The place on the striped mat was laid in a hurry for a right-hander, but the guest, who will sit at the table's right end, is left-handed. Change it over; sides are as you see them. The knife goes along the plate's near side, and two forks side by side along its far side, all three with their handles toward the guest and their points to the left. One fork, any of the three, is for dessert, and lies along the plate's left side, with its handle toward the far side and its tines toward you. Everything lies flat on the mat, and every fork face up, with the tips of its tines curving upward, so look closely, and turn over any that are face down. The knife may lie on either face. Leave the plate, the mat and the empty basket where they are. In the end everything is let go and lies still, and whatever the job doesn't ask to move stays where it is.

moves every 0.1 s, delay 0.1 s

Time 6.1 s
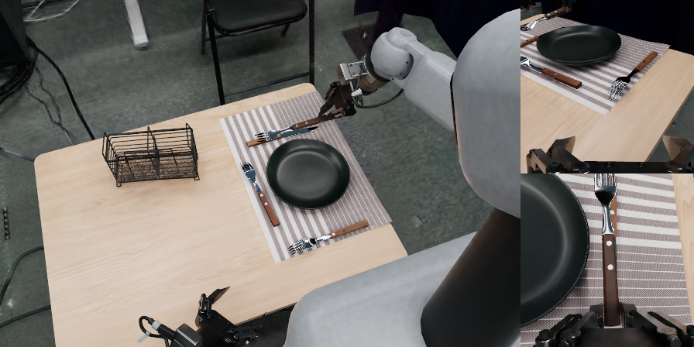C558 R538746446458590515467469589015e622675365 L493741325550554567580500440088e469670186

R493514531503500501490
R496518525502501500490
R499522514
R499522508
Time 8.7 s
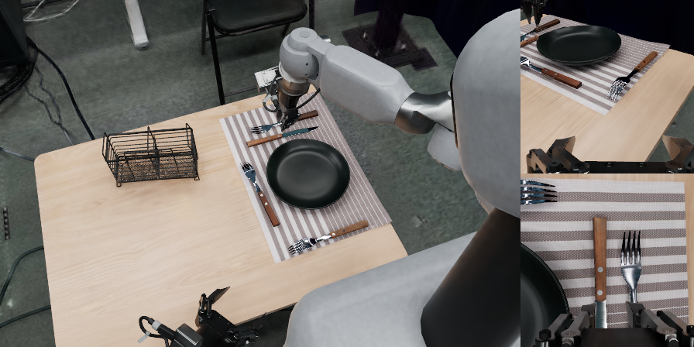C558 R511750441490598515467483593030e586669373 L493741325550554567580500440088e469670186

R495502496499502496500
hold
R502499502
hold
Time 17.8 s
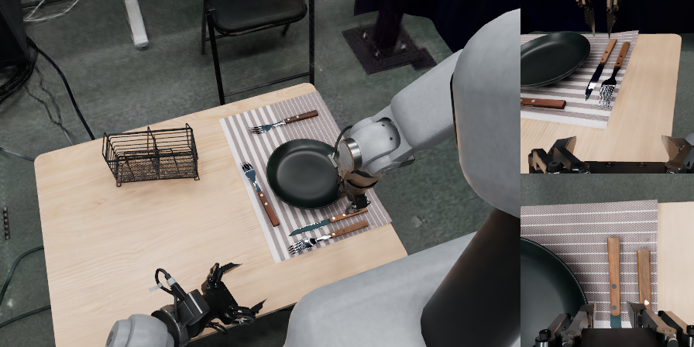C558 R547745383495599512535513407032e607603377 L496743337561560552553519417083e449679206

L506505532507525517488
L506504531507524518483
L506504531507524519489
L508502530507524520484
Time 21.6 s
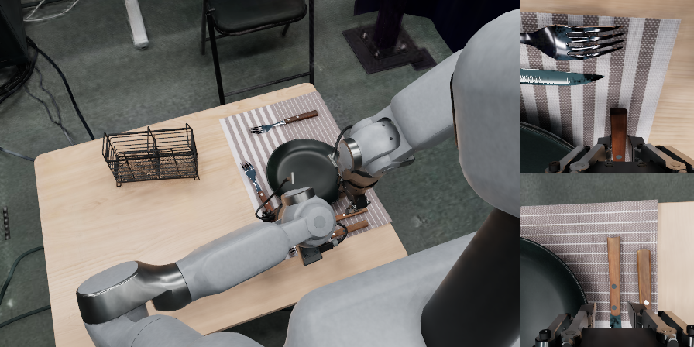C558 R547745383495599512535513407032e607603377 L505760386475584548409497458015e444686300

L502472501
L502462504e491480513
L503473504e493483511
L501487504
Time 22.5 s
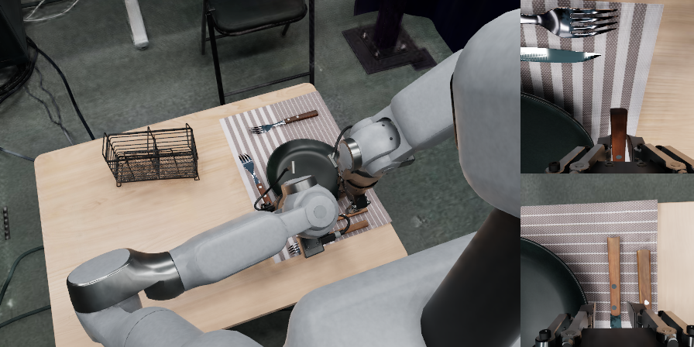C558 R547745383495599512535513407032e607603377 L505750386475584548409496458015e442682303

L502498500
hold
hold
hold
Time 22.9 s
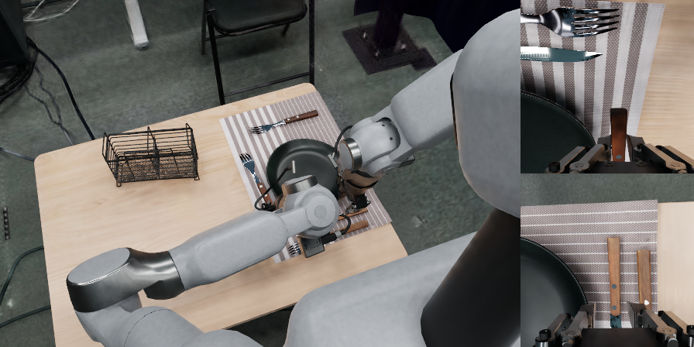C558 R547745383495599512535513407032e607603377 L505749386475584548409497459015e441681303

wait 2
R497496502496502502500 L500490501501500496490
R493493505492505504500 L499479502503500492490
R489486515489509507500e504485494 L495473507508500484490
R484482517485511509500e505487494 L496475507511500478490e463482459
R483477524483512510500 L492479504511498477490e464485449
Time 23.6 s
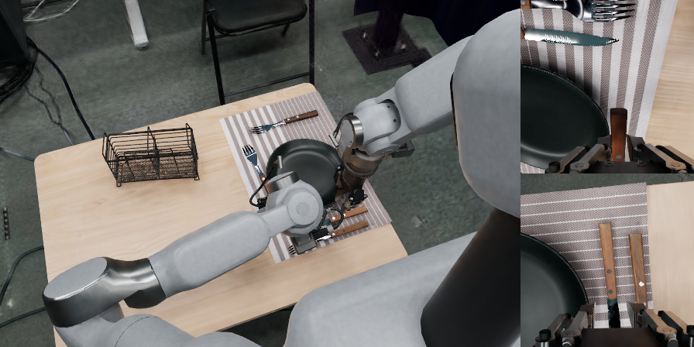C558 R543742383488599497527500404032e609601376 L506742387491583554410516460015e435678296

R481477524481514511500 L494481504512498476490
R478475525480515511500 L494483504513498476490
R478476523479515512500 L492484503513497478490
R478476526479516512500 L493484503513496478490
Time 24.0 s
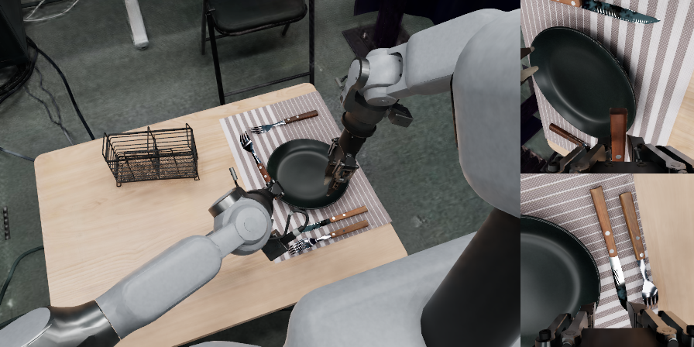C558 R536733389471591471511473404032e612603376 L505732390517570569423553465015e424673275

R480477526479516512500 L493485503514496478490
R478476525479516512506 L491487504514495480490
R479476525478516512506 L490489504514495481490
R479476524478516512506 L491488504515495481490e508514473
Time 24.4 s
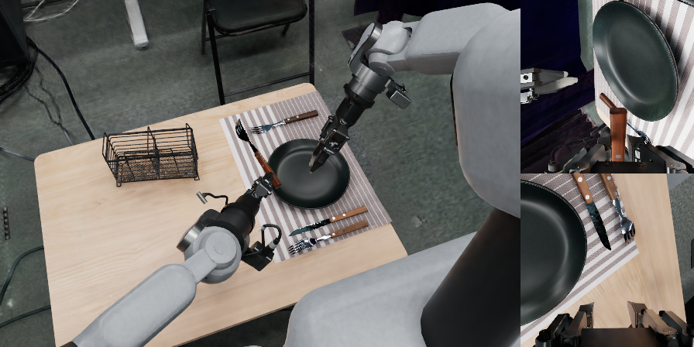C558 R527723397448571453499444417035e613613378 L504723392532545583446581478015e422673260

R479477524478516512500 L489489504516494481490e512519476
R479477523477515512500 L491489505516493481490
R479477523477515512500 L493489505517493481490
R477479520478515511500 L493487505518492482490
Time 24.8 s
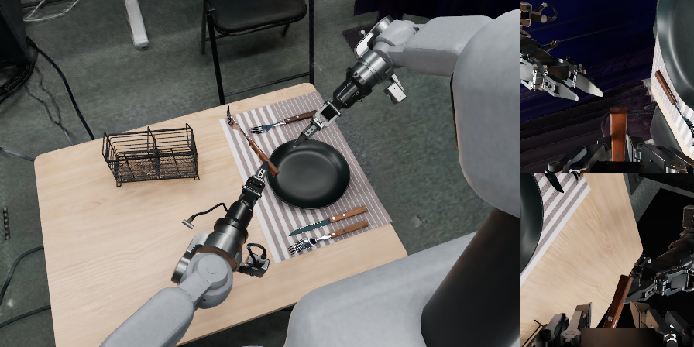C558 R518713404427542447495419442039e610627381 L502715394534512593472596498015e426680253

R476480517479514511500 L492489506518492483490
R474486508484510509500 L493490505516493486490
R473493501489507506500 L492493505513493489490
R476498495494504503500 L494495504509495493490
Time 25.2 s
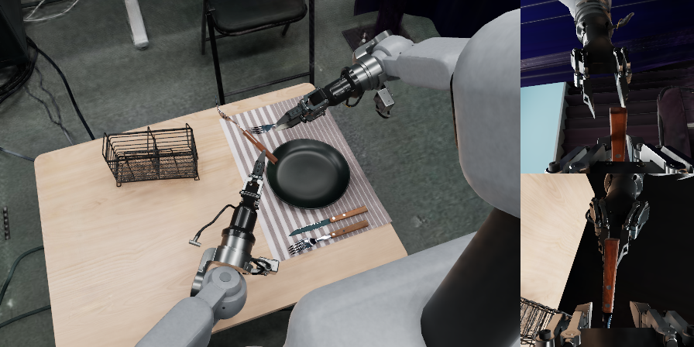C558 R508706409414518453500406466039e608637381 L499707396524481595494598521015e436692252

R481502491 L496498503507497496490e518516499
R491502493 L496500502503498498490e511510497
R497500497 L497503501
L498501500
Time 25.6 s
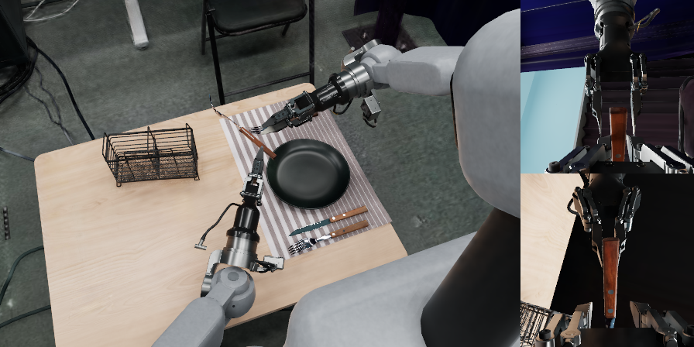C558 R502707406412514454501405469039e606639381 L498706396519472594499596529015e443698253

hold
hold
R494502498
R488503494
R483503490
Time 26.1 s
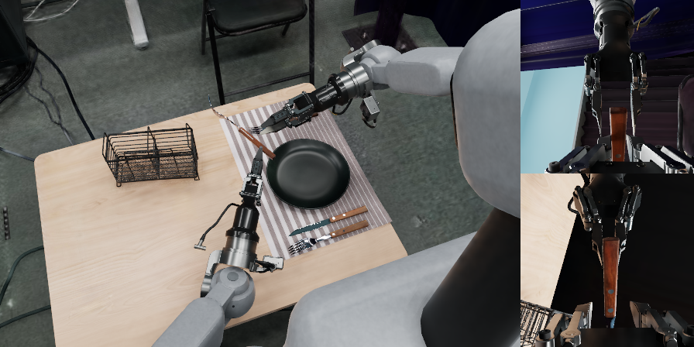C558 R500707406412515455500405469039e606639381 L498706396519472594499596528015e443698252

R481503488
R485503491
R490502492
R495501496500500500461
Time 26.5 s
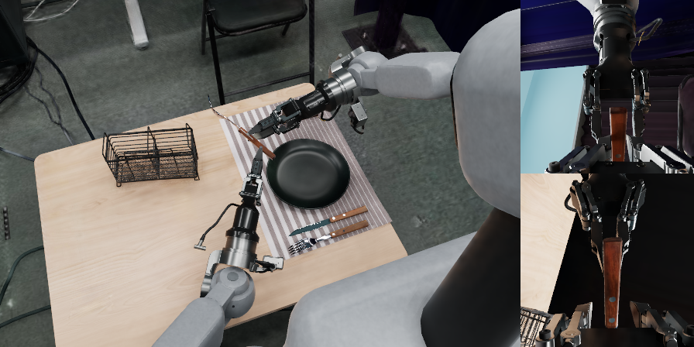C558 R494708403412515455500405469039e604640381 L498706396519472594499596528015e443698252

R497500497500499500461
R498500499500499500473
R499500499500500500487
R499501499500500500487
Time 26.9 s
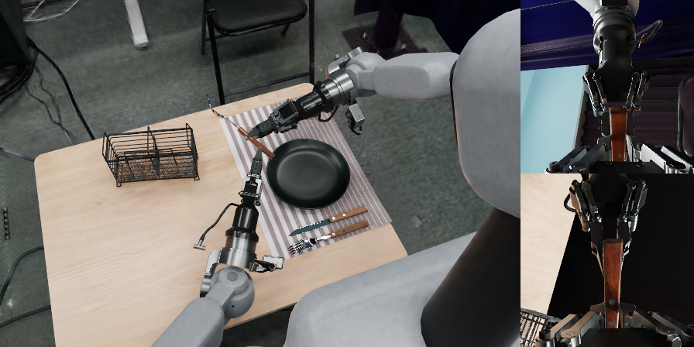C558 R493708402412515454501405469014e603640381 L498706396519472594499596528015e443698252

R500500499500500500487e497496501
hold
hold
hold
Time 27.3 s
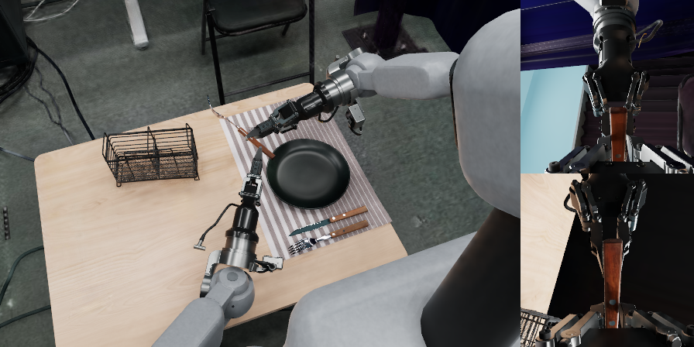C558 R493708402412514454500405469014e602640381 L498706396519472594499596528015e443698252

hold
L500500500500500500526
L500500499500500500526
L500500500500500500522
L499501500500500500506
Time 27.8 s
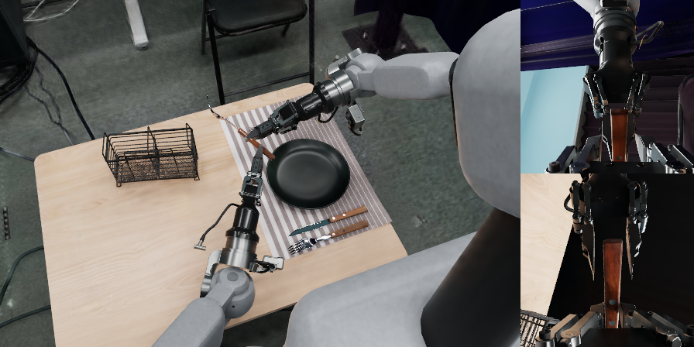C558 R493709401412515454500405469014e602639381 L498706396519472594499596529036e442698252

R511500509502500499490 L497506487
R521501515505499497490 L495511474
R527511526514497493490 L503522468491500492500
R526519531521495489490 L513528469483500485500
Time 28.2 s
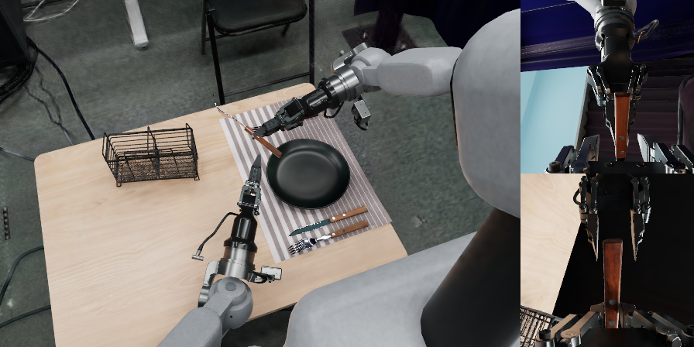C558 R498710405414520453498407463014e603637382 L497709390518474595501596527039e442697248

R521524533525493487490 L525526476478503482500
R518526532527492487490 L529524485475504481500
R517528532528490488490 L530519491475505483495e501497487
R518528531528489488490 L530518491475507484495e501498491
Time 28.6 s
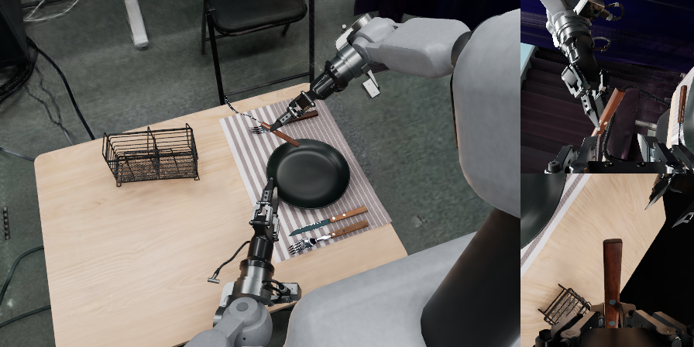C558 R507719417426551457490428432014e599631382 L506723383519502598525597493039e441695240

R518528531528488489490 L525516493476507486494
R518527531527487490490 L523515494476507489500
R518529530526486490490 L521513496477507491500
R518528530526485491490 L520511497478507492500
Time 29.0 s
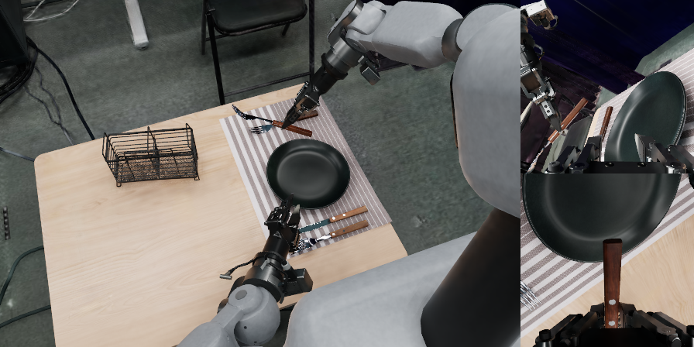C558 R513730429442576471496462408014e593626382 L518733379532533589540580455033e441694241

R517527528524485492490 L519512497478507493500
R517526525521484493490 L520512498478507494500
R515525522518485494490 L521513499476506495500e510513532
R515525522517487495490e496509500 L522515499474506495500e514516539
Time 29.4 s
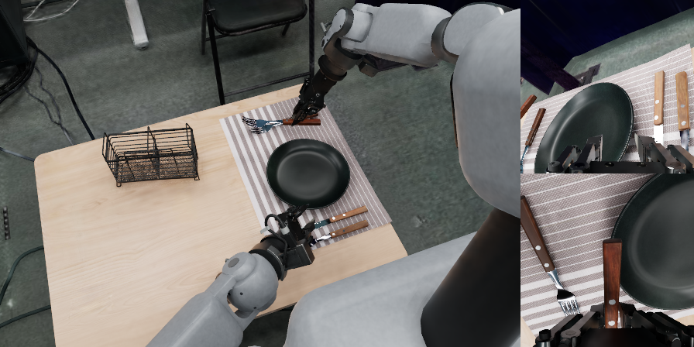C558 R519740441456589488516494401014e588625382 L528742376545558568540555427033e440695250

R513527518513488495490e498514500 L523515500474505494500
R509527513510490497490 L520517500473505495500
R506526511507493498490 L518516500476504497500
R506526507505496498490 L515515502480502498500
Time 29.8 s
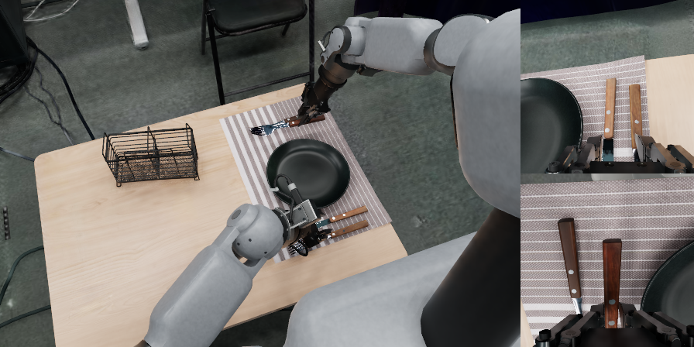C558 R523749447462593498532511406014e586630382 L538750372555575537535519408033e448702267

R504523504503498499490 L511512501485500499500e583546500
R502519501 L513509497485497496500e570533499
R502510502500500500517 L506505500492497496500
R501504502500500500517 L500501502498498498500
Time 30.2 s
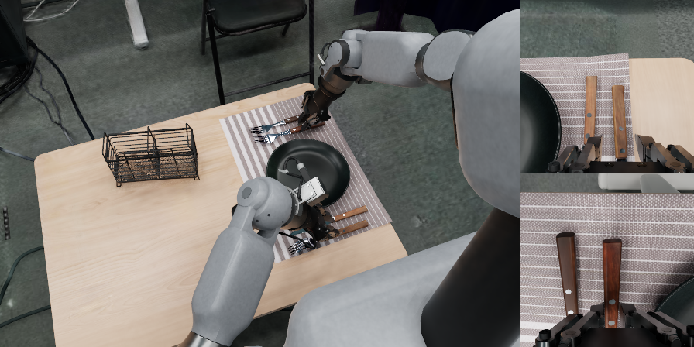C558 R524757448463593499535513407015e584636382 L543754372557580521533501406033e470713271

R501501502500501500515 L498502500e496499501
Le495498502
R500492499 L498501500
R500483499
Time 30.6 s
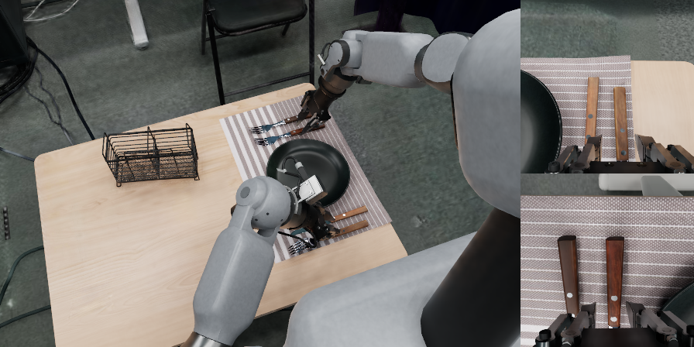C558 R524757448463593499535513407030e585635382 L543754372558579521534499406033e471713271

R500469502e515478502
R501463502e518474501
R499475500
R499491499
